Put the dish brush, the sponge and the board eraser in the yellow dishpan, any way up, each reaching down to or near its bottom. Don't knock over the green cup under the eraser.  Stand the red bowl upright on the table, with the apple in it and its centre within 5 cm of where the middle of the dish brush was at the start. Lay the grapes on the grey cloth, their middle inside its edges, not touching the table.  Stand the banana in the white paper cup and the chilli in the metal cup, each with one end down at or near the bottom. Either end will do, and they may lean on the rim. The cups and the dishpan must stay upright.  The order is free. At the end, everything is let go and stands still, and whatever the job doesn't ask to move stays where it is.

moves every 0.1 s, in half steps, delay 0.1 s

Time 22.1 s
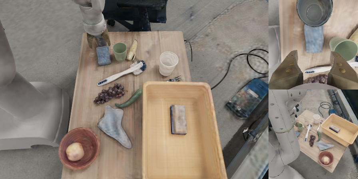C563 R458672397501600500402501482092e426525350

R490506513
R492504514e508508496
R492504514e509508495
R494504508
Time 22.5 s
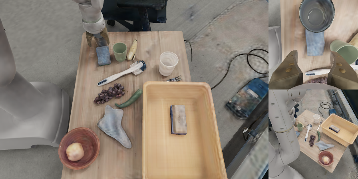C563 R457672399501600500402501482092e427526351

R498504503
hold
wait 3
R498530499
R500560497502498501500
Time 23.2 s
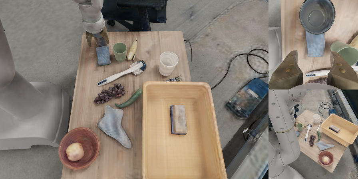C563 R457673400501600500402501482092e428527351

R497548490
R503550487
R509562492
R504558488
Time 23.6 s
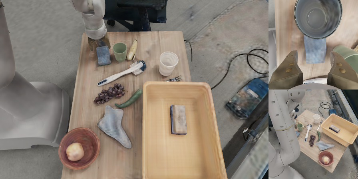C563 R457682401500600502402501481092e431530357

R503550490
R506550495
R503546492e523530526
R501534496e518524516
